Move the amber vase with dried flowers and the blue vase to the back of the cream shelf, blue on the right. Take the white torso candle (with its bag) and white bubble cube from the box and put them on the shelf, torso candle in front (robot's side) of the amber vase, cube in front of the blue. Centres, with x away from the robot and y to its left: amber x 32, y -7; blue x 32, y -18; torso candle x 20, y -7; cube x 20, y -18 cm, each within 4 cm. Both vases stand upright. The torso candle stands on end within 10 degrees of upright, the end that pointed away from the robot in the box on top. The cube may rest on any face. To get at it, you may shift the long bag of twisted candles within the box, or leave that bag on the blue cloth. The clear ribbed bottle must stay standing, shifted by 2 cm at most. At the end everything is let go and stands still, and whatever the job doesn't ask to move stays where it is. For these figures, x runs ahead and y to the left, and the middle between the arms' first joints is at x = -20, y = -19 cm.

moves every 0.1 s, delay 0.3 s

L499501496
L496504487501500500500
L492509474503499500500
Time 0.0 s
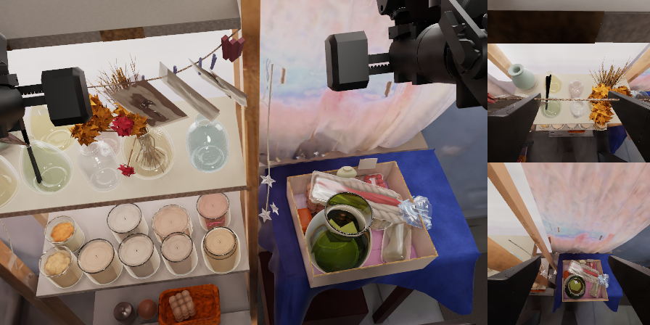C555 R545596357488565575599500515086 L433600347492567574599496515086

L490514464504499500500
L491521458504499501500
L493527456505499502500
L495533458506499502500
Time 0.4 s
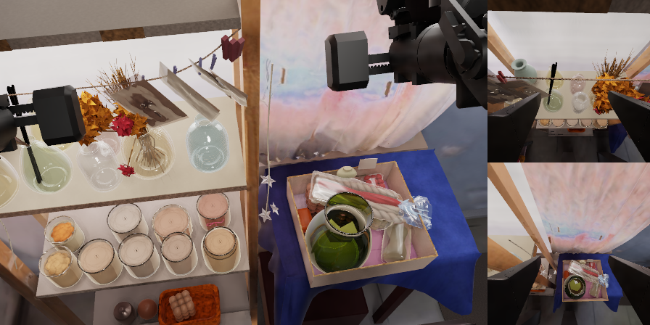C555 R545596357488565575599500515086 L431603340492565576599494516086

L497536463506499502500
L499535470505499502500
L500532477505499503500
L500526485504499503500
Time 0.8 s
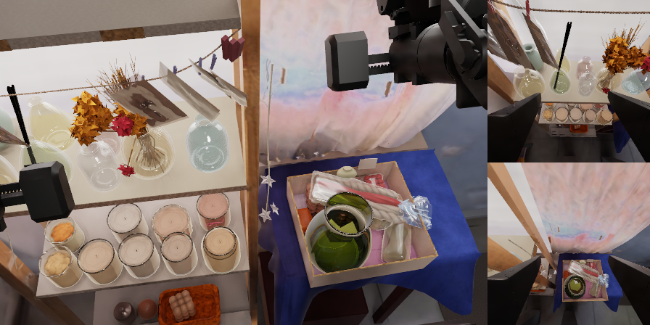C555 R545596357488565575599500515086 L428614322490559580598494517086

L500516492
L500505497
hold
hold
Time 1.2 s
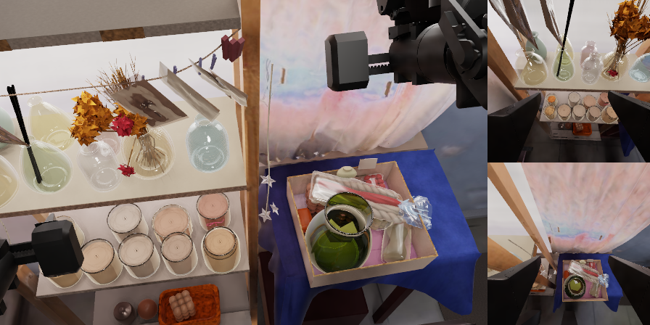C555 R545596357488565575599500516086 L427626314487554583598496518086

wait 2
R497502499
R487506496500497500500
R475512491501494500500
R464517485502492500500
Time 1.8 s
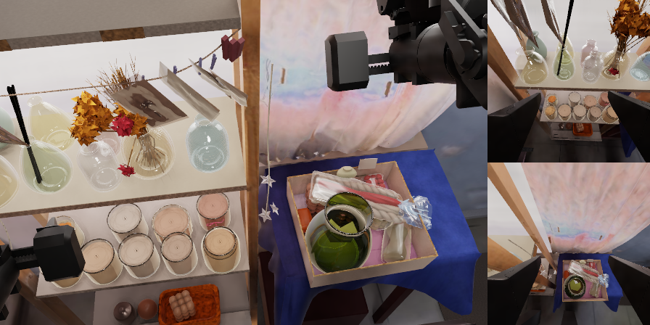C555 R545596357488566575599500516086 L427627313487553583598496518086

R456524478502490500500
R452528471503488500500
R451531465503487500500
R453533459503487501500
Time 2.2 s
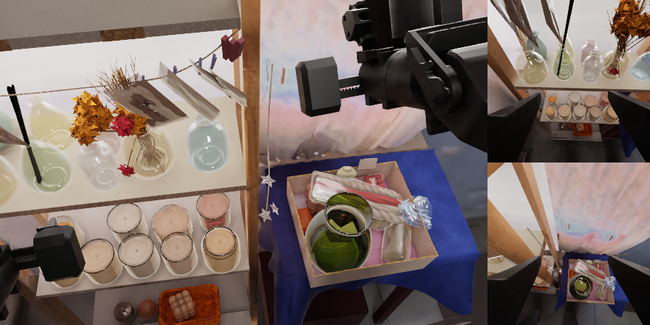C555 R533602353481565574597499525086 L427627313487553583598496518086

R457534454503486502500
R462535452504486503500
R469533453504487503500
R476531455503488503500
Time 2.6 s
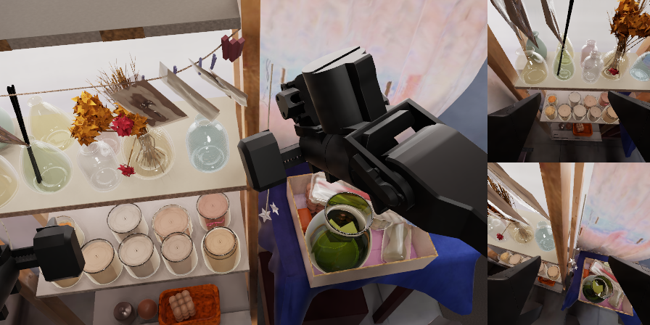C555 R514615338467562572590498543086 L427626313487553583598496518086

R483527459502489503500
R489523466502491503500
R493517476502493502500
R496510486501496501500
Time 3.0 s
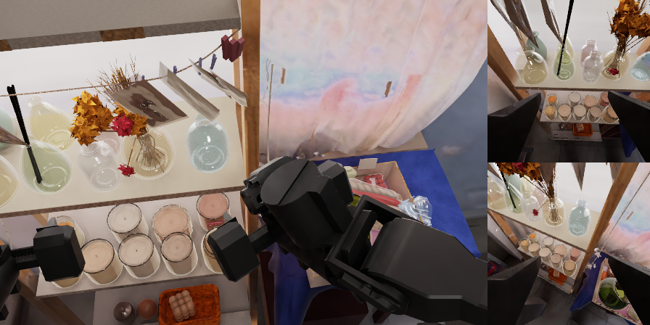C555 R503628320453557567581498559086 L427626313487553583598496518086

R499503495
hold
hold
hold
